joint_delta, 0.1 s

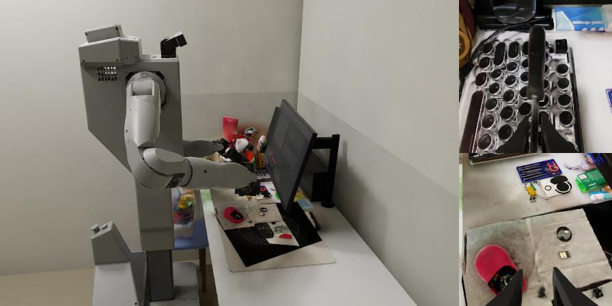R joints -2 -75 35 117 -37 -10 36, 406 -215 153, 20 76 -61, 97 -25 0, 26. L joints -17 14 -8 -115 22 47 -22, 501 233 72, 75 7 -66, 5 -100 -5, 11. Camera 113 -1745 893, 13 93 -34, 99 -14 0

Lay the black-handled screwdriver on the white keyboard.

R500500500500500500500501 L491508506496506496510489
